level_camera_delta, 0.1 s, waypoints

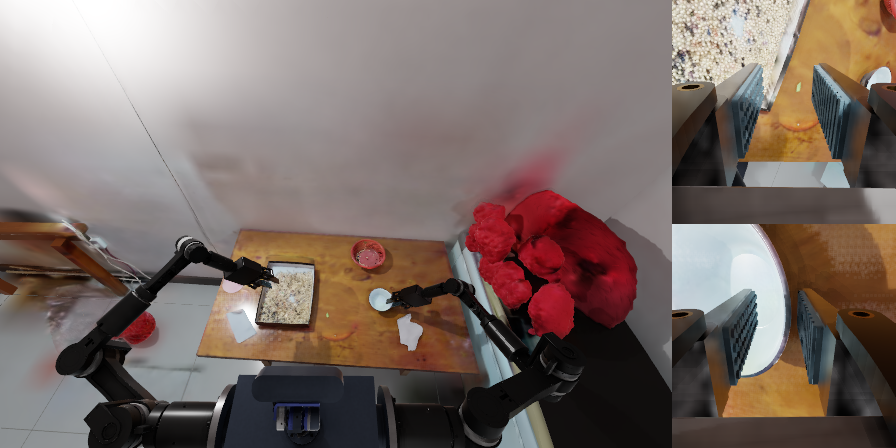R 280 1223 540, -49 85 18, 80 52 -29, 24. L -239 998 522, 49 86 17, 81 -52 29, 29. Camera 1266, 1 77 64, 100 -2 0

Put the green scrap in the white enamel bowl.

R514473495500500499502 L502502498500500500501
